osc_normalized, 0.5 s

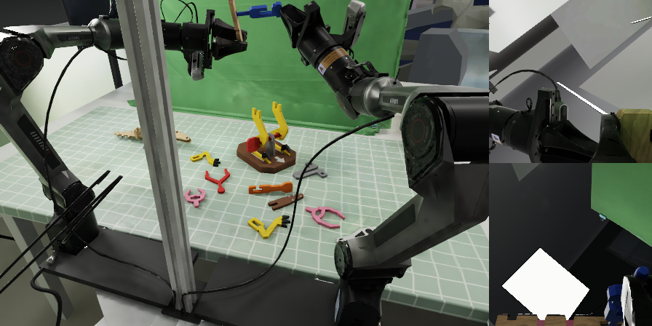R 273 -93 452, 53 69 49, 64 5 -77, 7. L 305 15 386, 35 -93 -10, 76 22 61, 24. Camera -390 -207 531, 81 25 -54, 29 -96 0

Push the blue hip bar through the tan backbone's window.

[-0.010, 0.066, -0.008, 0.000, 0.000, 0.000, 1.00, -0.006, -0.005, 0.003, -0.002, -0.001, -0.004, 1.00]
